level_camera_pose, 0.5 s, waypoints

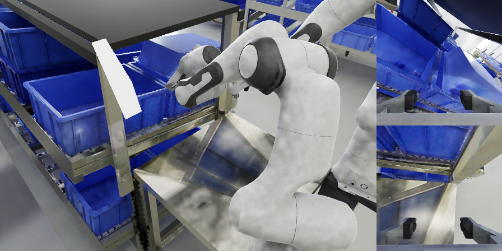R 236 635 1058, -11 99 9, 67 1 74, 66. L -42 525 1035, -42 56 71, 55 -46 69, 66. Camera 843, 0 61 79, 100 0 0
R559659515489599509567501574066 L489631509458556571555454569066

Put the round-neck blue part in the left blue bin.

L489632509458556571556455569066
